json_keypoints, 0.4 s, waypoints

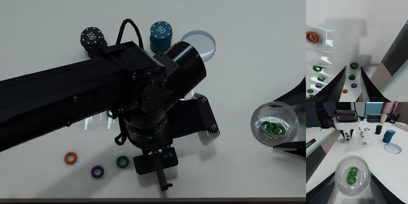R 291 -156 25, 1 94 -35, 100 -1 0, 74. L 249 51 26, -1 -1 -100, -97 -25 1, 34. Camera 5 3 685, 45 6 -89, 0 -100 -7
{"right": {"points": [290.6, -268.3, 67.3, 244.5, -155.7, 24.9, 338.1, -156.2, 25.0]}, "left": {"points": [250.2, 52.3, 145.6, 222.8, 44.2, 26.0, 275.2, 57.9, 25.3]}}

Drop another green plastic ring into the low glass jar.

{"right": {"points": [290.6, -268.2, 67.4, 264.9, -155.8, 25.1, 317.6, -156.1, 25.2]}, "left": {"points": [248.5, 54.1, 130.9, 221.3, 47.9, 11.1, 273.9, 61.4, 10.7]}}
